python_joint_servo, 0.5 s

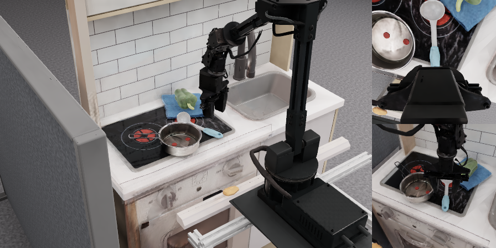R joints -2 3 35 6 53 -26, 255 -8 75, -2 0 -100, 33 -94 -1, 37. Camera -462 528 651, 69 -44 -57, -54 -84 0
arm.servo_j([-0.043, 0.050, 0.617, 0.101, 0.920, -0.449])
arm.gripper.move(0.037)

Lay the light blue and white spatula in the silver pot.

arm.servo_j([-0.050, 0.041, 0.678, 0.107, 0.864, -0.503])
arm.gripper.move(0.036)
